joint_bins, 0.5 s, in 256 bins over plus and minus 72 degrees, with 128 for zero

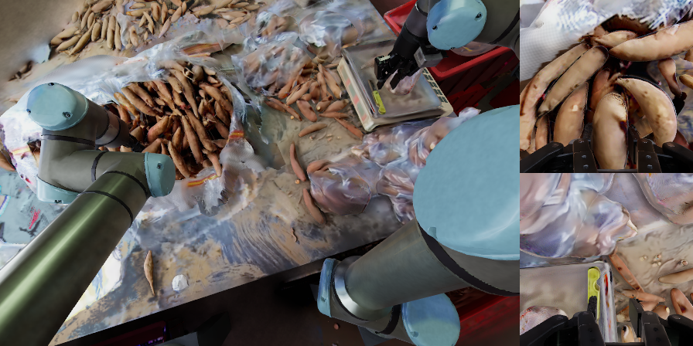R joints 57 -77 92 -105 -91 -23, 550 -494 993, -1 0 -100, 17 99 0, 36. L joints 70 -81 113 -143 -81 33, 610 255 942, 38 4 -92, 71 63 32, 38. Camera 161 -3 1536, 38 -10 -92, -28 -96 -1

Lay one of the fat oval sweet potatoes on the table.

128 128 128 128 128 128 106 128 126 126 131 128 128 1
